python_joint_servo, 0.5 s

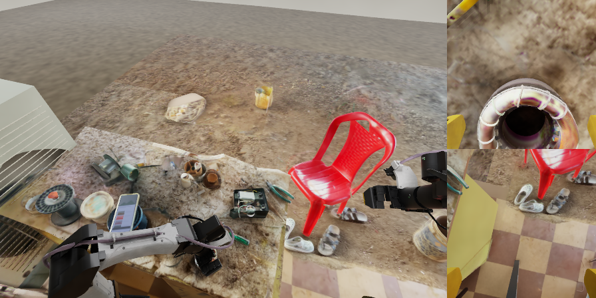R joints -13 77 98 -84 -5 -12, 276 -448 302, 47 -1 -88, 0 -100 1, 94. L joints -60 95 61 -40 1 0, 174 100 58, 14 -24 -96, -87 -50 0, 94. Camera -76 48 851, 70 2 -71, 5 -100 2
right.servo_j([-0.233, 1.349, 1.714, -1.460, -0.096, -0.201])
right.gripper.move(0.094)
left.servo_j([-1.050, 1.660, 1.067, -0.703, 0.009, 0.001])
left.gripper.move(0.094)

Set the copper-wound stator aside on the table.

left.servo_j([-1.054, 1.695, 0.984, -0.633, 0.005, -0.002])
